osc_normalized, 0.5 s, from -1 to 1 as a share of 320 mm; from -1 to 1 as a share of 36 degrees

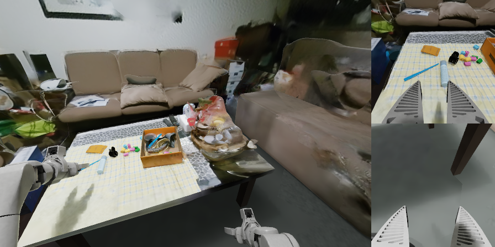R 422 -243 -159, 50 -1 -86, 0 -100 2, 119. L 574 552 132, 73 19 -66, 28 -96 2, 64. Base. Camera 37 25 695, 86 0 -50, 0 -100 0

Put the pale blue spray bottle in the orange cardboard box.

[0.000, 0.000, 0.000, 0.000, 0.000, 0.000, -0.99, 0.000, 0.000, 0.000, 0.000, 0.000, 0.000, -0.06, 0.077, 0.006, -0.044]
